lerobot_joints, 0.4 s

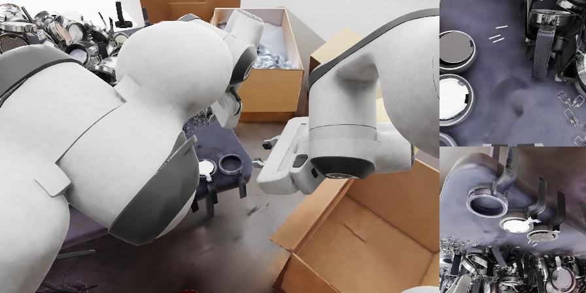R joints -52 -9 69 -153 111 135 84, 421 -116 185, 37 73 -57, -89 46 0, 44. L joints -55 51 36 -80 -15 106 -87, 596 12 128, -16 33 -93, 92 39 -2, 5. Camera 32 -32 696, 62 2 -78, 2 -100 -1
{"right_j1.pos": -52.0, "right_j2.pos": -8.8, "right_j3.pos": 68.8, "right_j4.pos": -153.4, "right_j5.pos": 110.7, "right_j6.pos": 134.7, "right_j7.pos": 83.6, "right_grip.pos": 57, "left_j1.pos": -55.4, "left_j2.pos": 51.0, "left_j3.pos": 36.1, "left_j4.pos": -80.0, "left_j5.pos": -15.3, "left_j6.pos": 106.0, "left_j7.pos": -87.3, "left_grip.pos": 7}

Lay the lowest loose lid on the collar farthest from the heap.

{"right_j1.pos": -52.0, "right_j2.pos": -8.8, "right_j3.pos": 68.8, "right_j4.pos": -153.4, "right_j5.pos": 110.7, "right_j6.pos": 134.7, "right_j7.pos": 83.6, "right_grip.pos": 57, "left_j1.pos": -53.2, "left_j2.pos": 50.1, "left_j3.pos": 33.9, "left_j4.pos": -80.1, "left_j5.pos": -10.7, "left_j6.pos": 114.7, "left_j7.pos": -67.8, "left_grip.pos": 0}
